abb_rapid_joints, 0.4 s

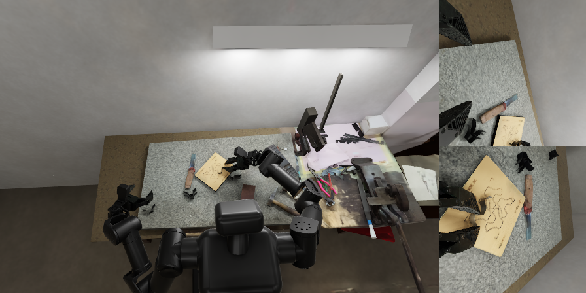R joints -48 -29 58 -77 -22 26 45, 529 4 43, 15 73 -67, 98 -20 0, 24. L joints 18 21 46 -133 -5 55 -69, 376 445 171, 75 -29 -59, -37 -93 -1, 95. Camera -100 46 1393, 50 -1 -87, -5 -100 -2
T_ROB_R: MoveAbsJ [-47.5,-28.5,58.1,-77.5,-21.9,26.1,45.2], vmax, fine, tool0;
T_ROB_R: g_MoveTo 24.4;
T_ROB_L: MoveAbsJ [18.2,20.6,45.6,-132.6,-4.8,54.9,-69.4], vmax, fine, tool0;
T_ROB_L: g_MoveTo 94.6;

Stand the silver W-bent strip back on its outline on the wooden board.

T_ROB_R: MoveAbsJ [-47.2,-28.0,58.5,-76.3,-21.6,25.1,45.3], vmax, fine, tool0;
T_ROB_R: g_MoveTo 0.0;
